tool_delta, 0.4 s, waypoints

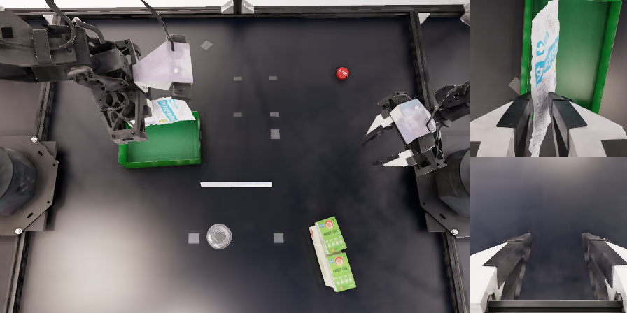R 265 640 191, -54 82 -21, -36 0 93, 41. L -157 545 244, 12 99 11, 12 10 -99, 10. Camera 693, -1 96 27, 100 1 0

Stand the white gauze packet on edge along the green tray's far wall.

R500500500500500501499 L496499514504489506494
